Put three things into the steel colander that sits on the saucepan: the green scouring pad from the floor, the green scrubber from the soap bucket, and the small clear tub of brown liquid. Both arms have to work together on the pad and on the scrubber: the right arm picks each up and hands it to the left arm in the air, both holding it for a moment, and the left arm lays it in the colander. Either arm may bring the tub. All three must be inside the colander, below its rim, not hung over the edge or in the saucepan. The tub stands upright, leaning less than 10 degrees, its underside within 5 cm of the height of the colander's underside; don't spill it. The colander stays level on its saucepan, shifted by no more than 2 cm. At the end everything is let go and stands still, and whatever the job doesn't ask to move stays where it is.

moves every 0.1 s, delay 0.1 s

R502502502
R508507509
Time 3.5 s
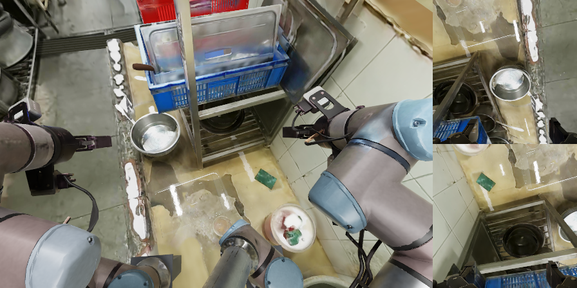C563 R563614318498586550400500495088 L420615307494587549401499489088

R518515520498499499500
R530527533497499499500
R541540546495498498500
R550556558494498498500
R556573569493497497500
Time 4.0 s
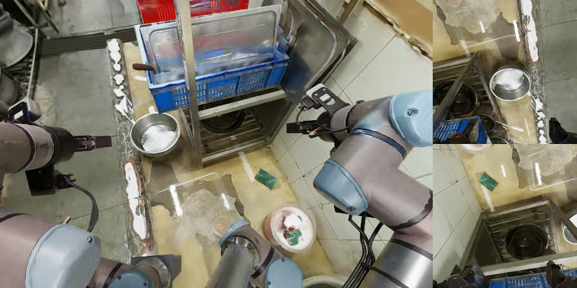C563 R571621327498588548400501494088 L420615307494587549401499489088

R559591576492497497500
R545576560494497498500
R543591562493497497500
R541607562492496497500
R531589549494497497500
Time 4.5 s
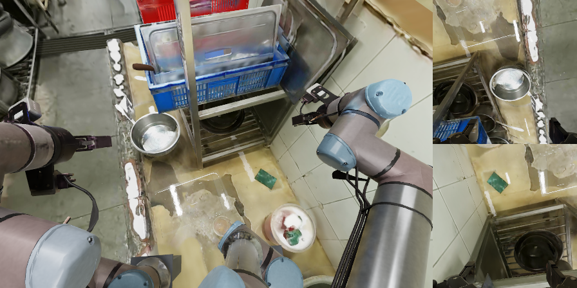C563 R587646347499591541400503491088 L420615307494587549401499489088

R529608551493496497500
R525627550492496496500
R518605539493497497500
R514625537492496496500
R508640530492496495500
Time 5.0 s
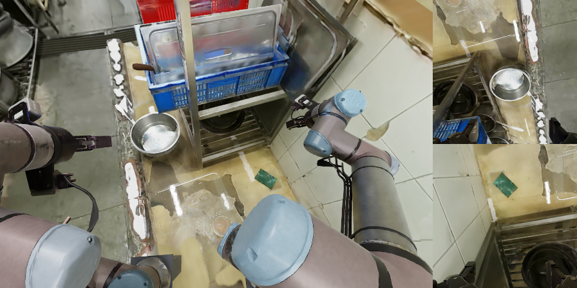C563 R595679362501594534401506487088 L420615307494587549401499489088

R504614522493497496500
R498630516493496496500
R492640507492496496500
R491613503494496497500
R486624494493496496500
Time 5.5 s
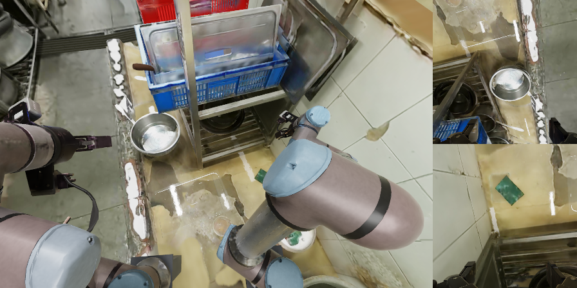C563 R595718368504596527402509482088 L420615307494587549401499489088

R480628485493496495500
R483602485494497496500
R479607478494496496500
R476606471494496496500
R473607465493496496500
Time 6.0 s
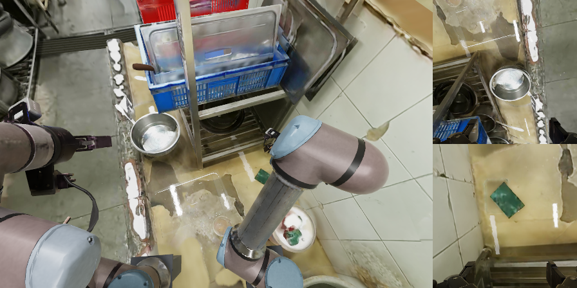C563 R590751364507597521403512478088 L420615307494587549401499489088

R471602460494496496500
R473589460494496496500
R477572464495497497500
R482552472496498497500
R488533481498499498500
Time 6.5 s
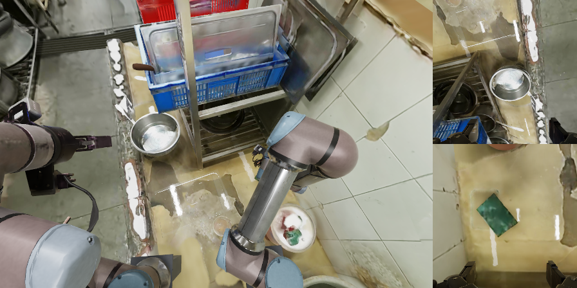C563 R583778353511598516405514473088 L420615307494587549401499489088

R493519489
R496510494
R498505497
R499503498
R499502499
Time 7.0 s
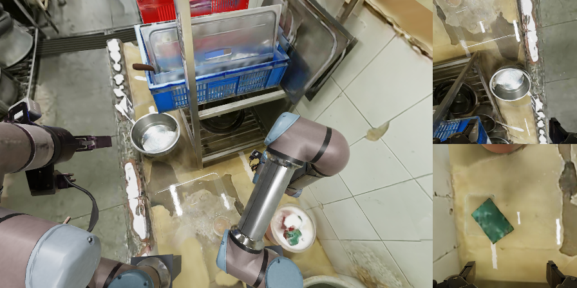C563 R581783350512598515405515473088 L420615307494587549401499489088

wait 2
R502507501
R508525506499499500500
R516551511497498499500
R524581515496498498500
R530609513495497497500
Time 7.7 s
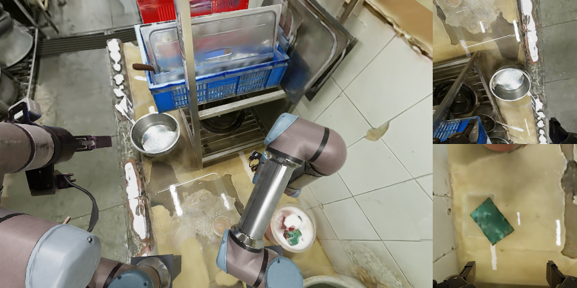C563 R583791352512598514405515472088 L420615307494587549401499489088

R531631507494497497500
R524606503496498497500
R521612495495498497500
R516609488496498497500
R513605484496498497500
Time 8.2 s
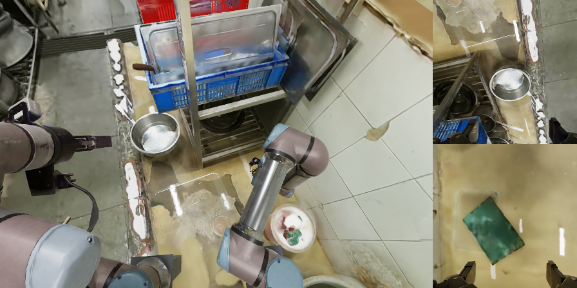C563 R591825354515599509407517469088 L420615307494587549401499489088

R509587484496498498500
R506560487497499499500
R504536492
R503519495
R502509498
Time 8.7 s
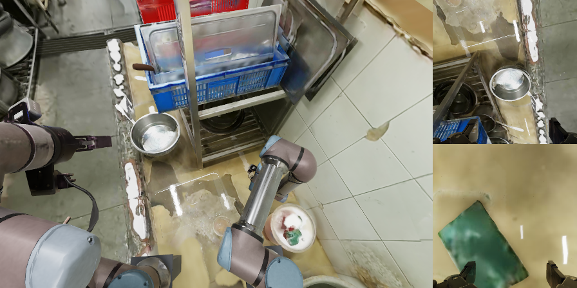C563 R593846350516599506407517467088 L420615307494587549401499489088

R501504499
R501502499
hold
hold
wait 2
R502502500500500500477
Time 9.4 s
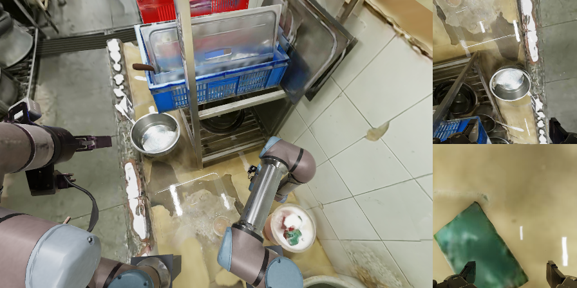C563 R593847349516599505407517467088 L420615307494587549401499489088

R502505500500500500477
R501507499500500500477
R501509499
R501509499500500500493
R501508499500500500477
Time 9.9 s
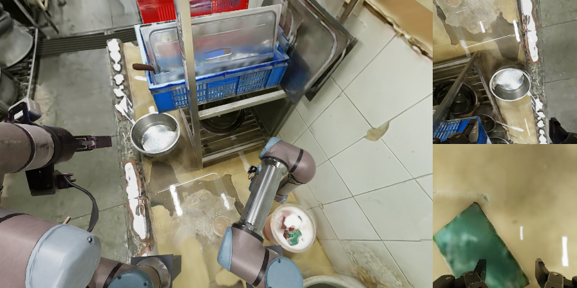C563 R593848349516599505407517467064 L420615307494587549401499489088

R501508499501500500477
R500507499501500500477
R500506499
R500506500500500500493
R500505500
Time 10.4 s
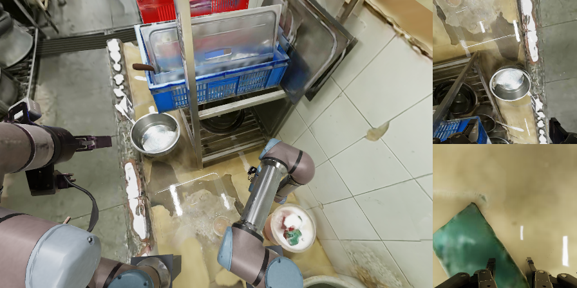C563 R593851349516599506407517467041 L420615307494587549401499489088

R500505500
R500505499
R500504499
R500504499
R500504500
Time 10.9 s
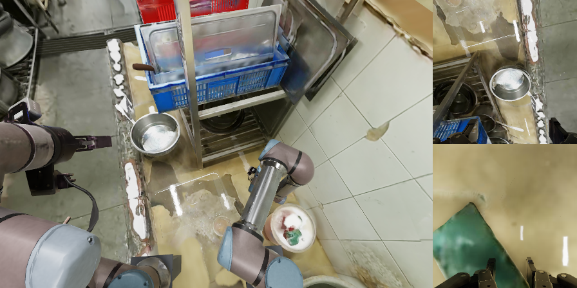C563 R593852349516599506407517467041 L420615307494587549401499489088

R500504500
R500504500
R500504500
R500504500
R500504500
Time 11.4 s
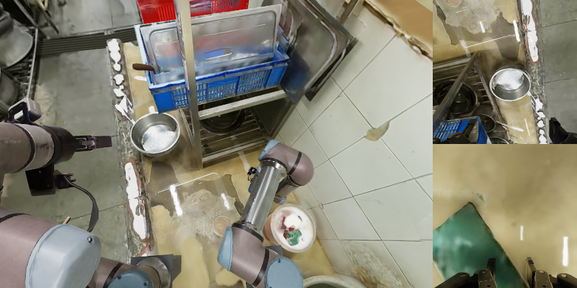C563 R593853349516599506407517467041 L420615307494587549401499489088

R500503500
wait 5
R500501500
hold
hold
hold
hold
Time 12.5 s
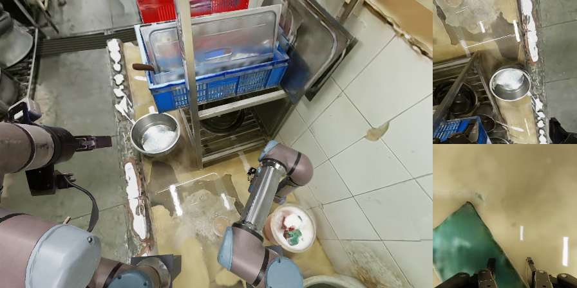C563 R593854349516599506407517467041 L420615307494587549401499489088

hold
R500498500
R500497500
R505497503
R510498507
R513498509
R517498512
R518498513
R517498513
R518498513
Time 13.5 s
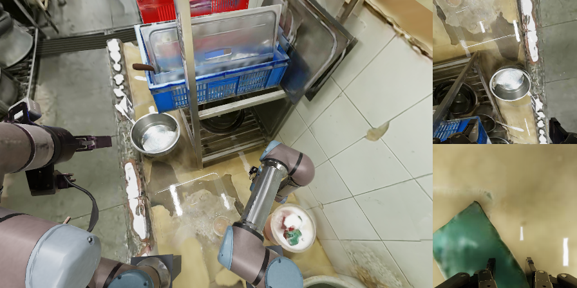C563 R597854351516599505407517467041 L420615307494587549401499489088

R500500500
hold
R493500496
R493500496
R493500497
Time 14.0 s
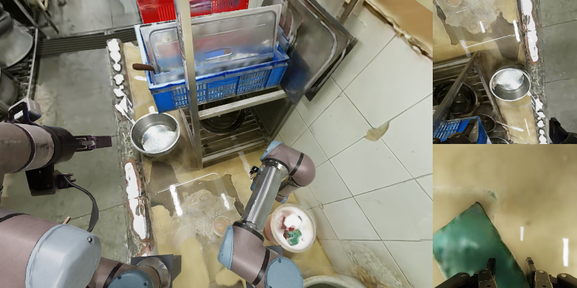C563 R597854351516599505407517467041 L420615307494587549401499489088

R495500498
R497500498
R498500499
hold
hold
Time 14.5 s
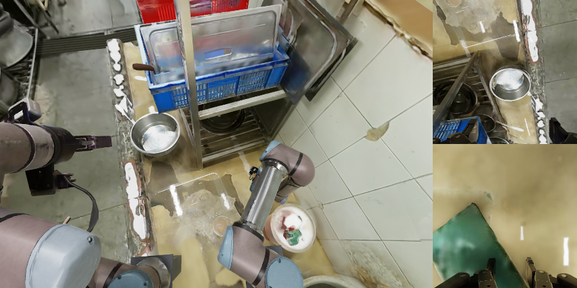C563 R596854350516599506407517467041 L420615307494587549401499489088

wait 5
R500498500
R500497500
R505497504
R510497508
R513498511
R518498514
R520498516
R519498515
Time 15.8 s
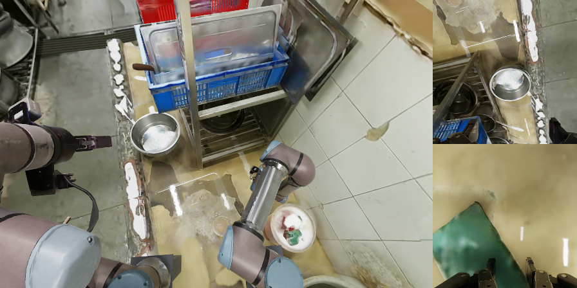C563 R598854352516599505407517467041 L420615307494587549401499489088

R520498516
R520498516
R519498515
R520498515
R521498516
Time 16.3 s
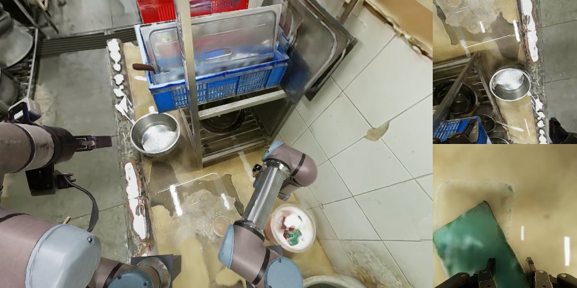C563 R604854356516599505407517467041 L420615307494587549401499489088

R520498515
R521498514
R521498514
R520499512
R520499511
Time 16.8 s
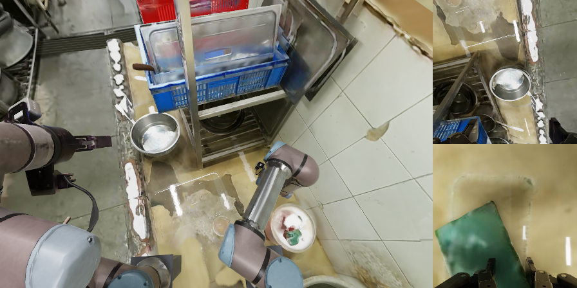C563 R609854360516599505407517467041 L420615307494587549401499489088

R519499510
R518500508
R516500507
R515500506
R515500504
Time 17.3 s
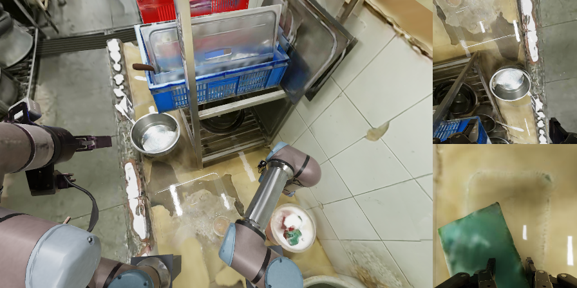C563 R614854363516599506407517467041 L420615307494587549401499489088

R514500503
R513500502
R512500502
R512500502
R512499502
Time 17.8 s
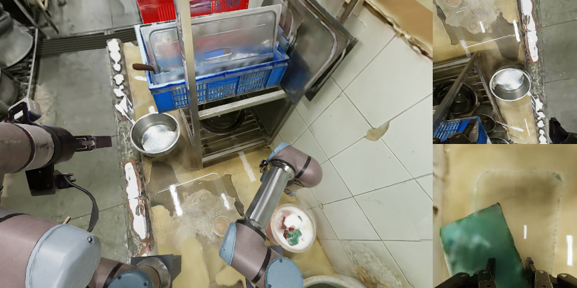C563 R616854363515599505407516466041 L420615307494587549401499489088

R513499502
R508500501
R508500501
R507500500
R507500500
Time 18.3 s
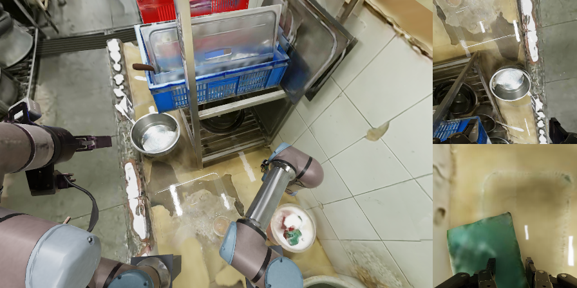C563 R619854364516599506407517467041 L420615307494587549401499489088

R507499500
R507499500
R507499501
R507499501
R507499501
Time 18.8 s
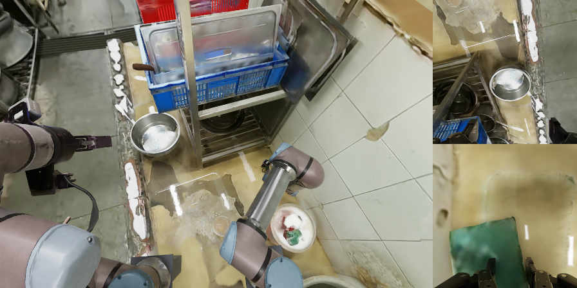C563 R620854364516599506407517467041 L420615307494587549401499489088

R507499501
R508500500
R508499500
R508499500
R508499501
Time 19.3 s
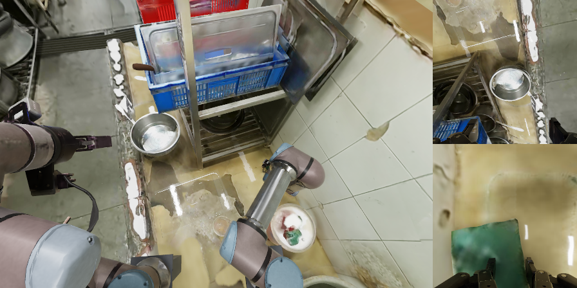C563 R621854364516599505407516466041 L420615307494587549401499489088

R507499501
R507499501
R506498501
R506499500
R505499500
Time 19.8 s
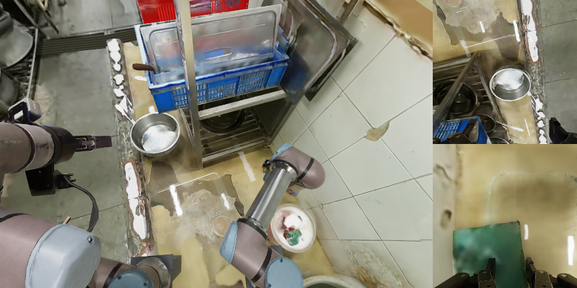C563 R622854364516599506407517466041 L420615307494587549401499489088

R505499500
R505499500
R504499500
R500498499
R497497498
R495497497
R495497495
R495497494
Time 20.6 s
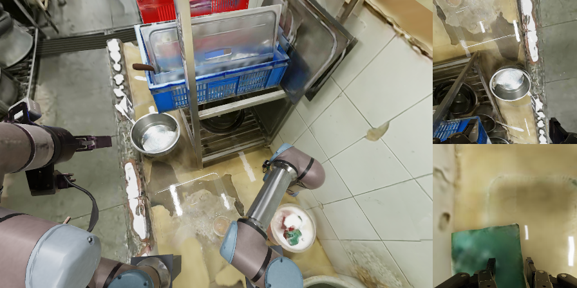C563 R621854363516599505407517467041 L420615307494587549401499489088

R498497494
R500497498
R503498502
R505498505
R506498507
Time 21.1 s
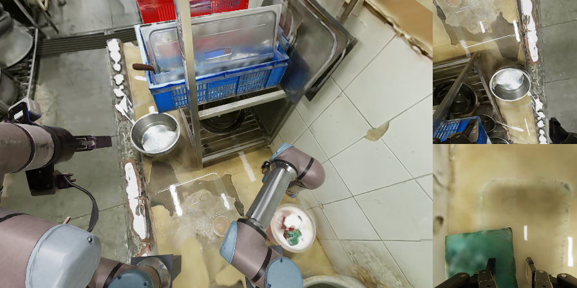C563 R620854361516599505407517467041 L420615307494587549401499489088

R506498508
R506498507
R505499506
R504499506
R503499505
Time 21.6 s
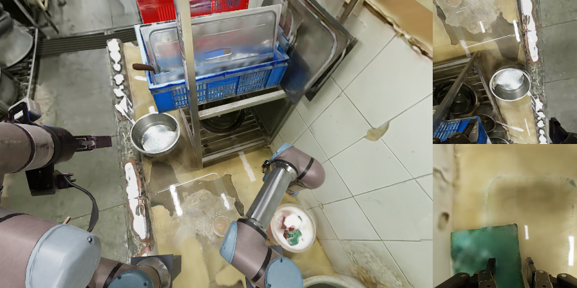C563 R621854363516599506407517467041 L420615307494587549401499489088

R502500505
R501500505
R501500505
R502500504
R502500504
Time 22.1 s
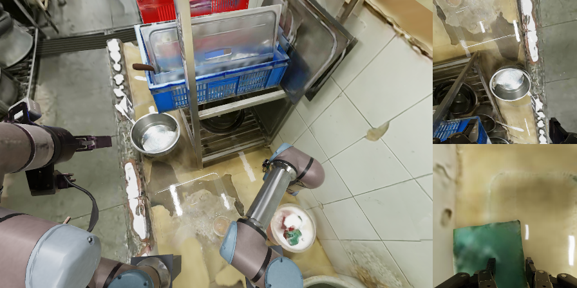C563 R621854365516599506407517467041 L420615307494587549401499489088

R502500504
R502500505
R502499505
R502499505
R502499504
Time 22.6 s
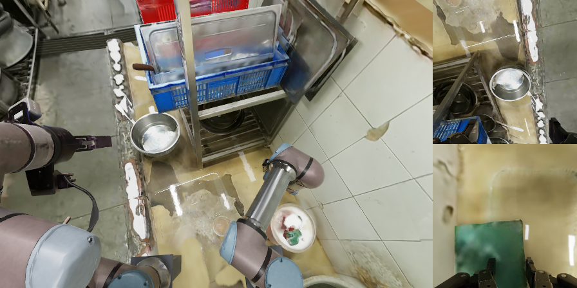C563 R622854366516599506407517467041 L420615307494587549401499489088

R501500503
R501500502
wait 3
R502500501
R503499501
R503499501
R503499501
R502499501
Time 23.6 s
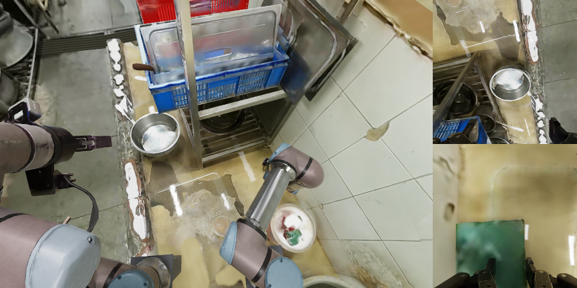C563 R622854367516599505407517467041 L420615307494587549401499489088

R502499501
R502499501
R502499501
R502499501
R502499501
hold
R502495501
R502491501
R503485501
R504479502
R505475503
R506473503
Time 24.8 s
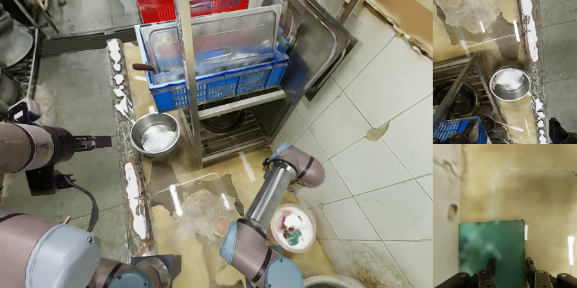C563 R622851366516599505407516467041 L420615307494587549401499489088

R507475504502500495500
R506477504504500489500
R506480503506500484500
R505482503508500480500
R504484503509500478500
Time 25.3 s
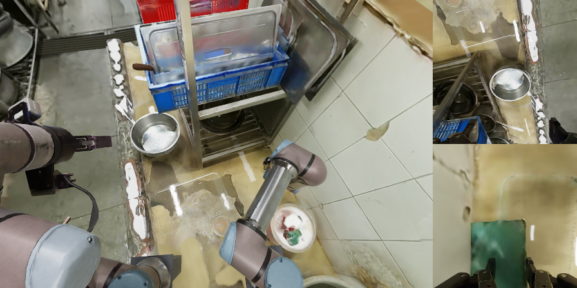C563 R623845367524597508409526467041 L420615307494587549401499489088

R503486502509500476500
R501488500509500476500
R499490499508500476500
R499489499508500476500
R499489500509500476500
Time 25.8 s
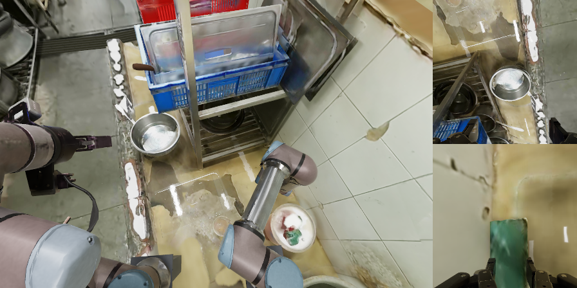C563 R625841368548586517419551470041 L420615307494587549401499489088

R499492500507500482500
R498495499505500488500
R498497499502500493500
R498499499501500497500
hold
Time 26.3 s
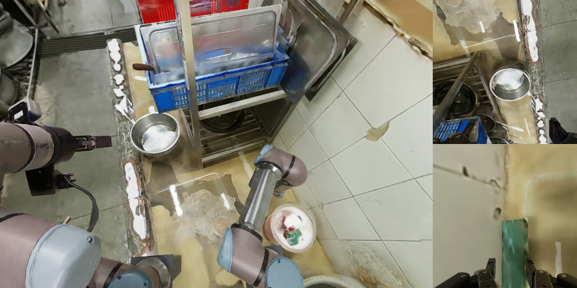C563 R625839368560577521428564474041 L420615307494587549401499489088

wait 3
R500501500
hold
R502502501
R502501501
R502501501
R502501500
hold
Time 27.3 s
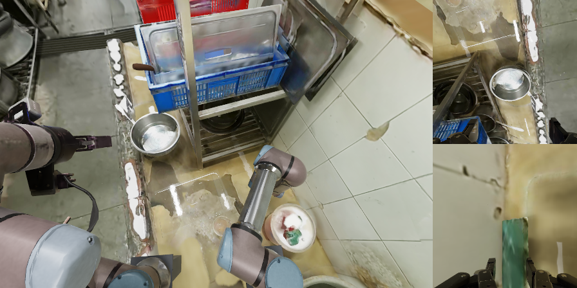C563 R625839368560577522428564474041 L420615307494587549401499489088

hold
R502501500500500499500
R503502500501500498500
R504503501
R504502501501500497500
R504502502501500497500
R504502501501500497500
R503502501501500497500
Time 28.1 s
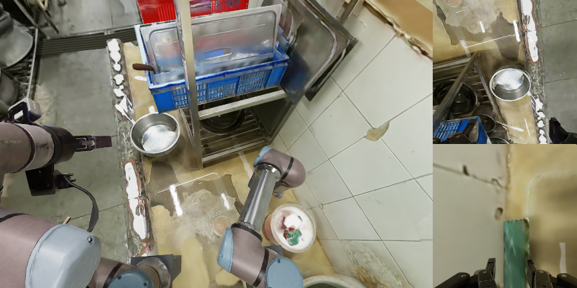C563 R626840368562575522429566474041 L420615307494587549401499489088

R503502501501500497500
R502502501
R502503502501500497500
R502503502
R502503502
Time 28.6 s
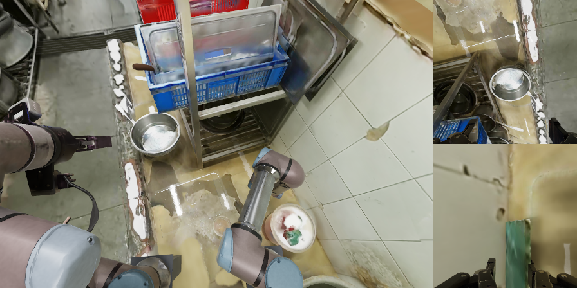C563 R627841368564573523431568475041 L420615307494587549401499489088

R501503501501499498500
R501503501
R501502501501499498500
R501502501501500498460
R501501501500500498460
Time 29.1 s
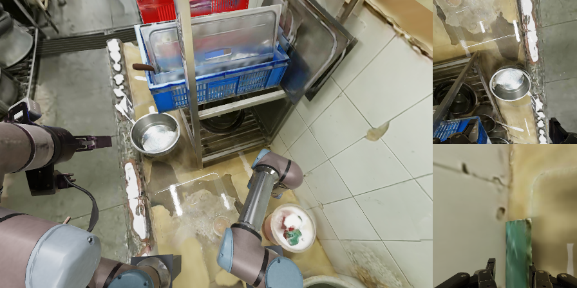C563 R628842369566572524433570475041 L420615307494587549401499489088

R500500501500500499460
hold
R499500501500500500476
R499500500500500500492
hold
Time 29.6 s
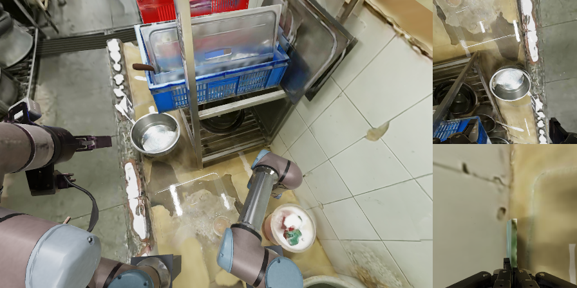C563 R628842369566571524433570475002 L420615307494587549401499489088

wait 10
R495487499
R490475497
R486463496
R483453496
R480442495
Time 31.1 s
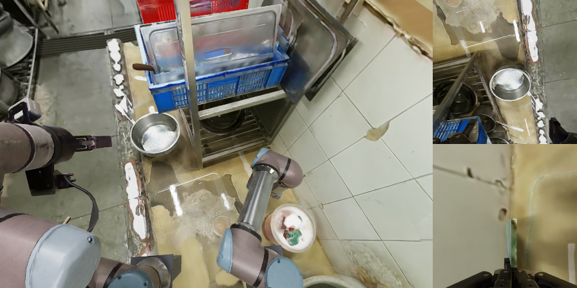C563 R625837367566571524433570475001 L420615307494587549401499489088

R479433494
R478426493
R477421493
R482438495
R488457497
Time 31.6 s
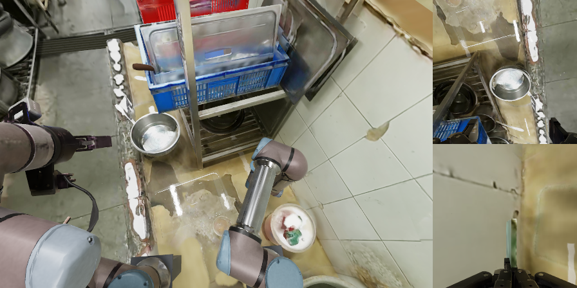C563 R619816365566571524433570475001 L420615307494587549401499489088

R494475498
R497486500
R499493501
R500495501
R500497502
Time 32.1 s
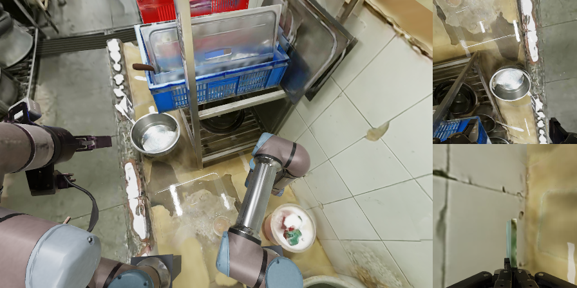C563 R617811365566571524433570475001 L420615307494587549401499489088

R501497502
R501498502
R501498502
R501498501
R501498501
R501498501
R501498501
R501498502
R501498502
R501499501
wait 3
R499500501
R496500503501501504499
R491501505501503508499
R483502506502505514499
R475502506502508520499
R466502505502512525499
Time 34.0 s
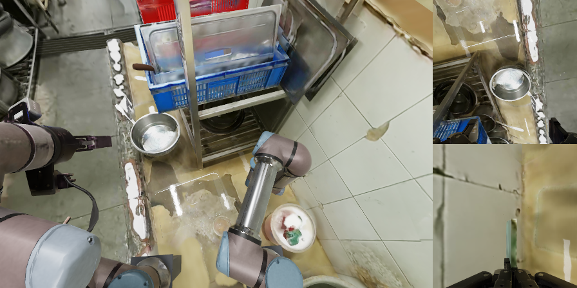C563 R614810366561576523427565478001 L420615307494587549401499489088

R456500501502516530499
R445496495500520535499
R435491487499525538499
R425484478496530541499
R416476469493535543499
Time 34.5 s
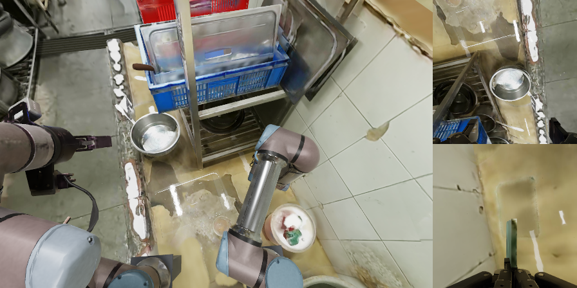C563 R599810365535592515407536495001 L420615307494587549401499489088

R408467460489539543499
R401457452485543543499
R397447445481546542499
R395437441477548540499
R420449453481537530499
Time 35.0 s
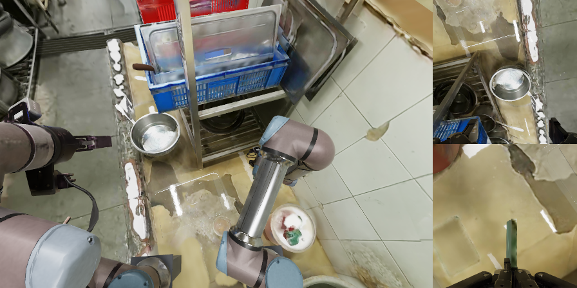C563 R570798352493600495406495534001 L420615307494587549401499489088

R421443452479538528499
R422438452476538526499
R419431449473540526499
R419426449470540525499
R423425452470538523499
